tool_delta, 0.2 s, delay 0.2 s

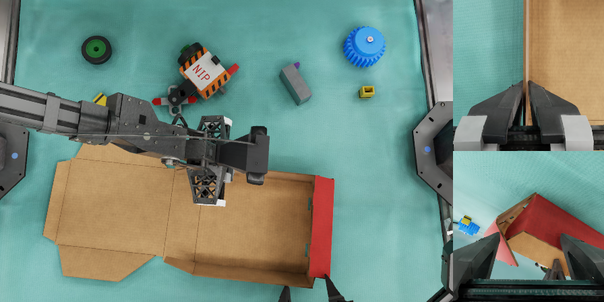R 156 723 -79, 9 71 70, -89 38 -27, 65. L 25 744 132, 43 90 -1, -8 3 -100, 3. Camera 786, 2 98 22, 100 -2 0

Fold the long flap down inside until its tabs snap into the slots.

R476526504502501502501 L500500500500500500497
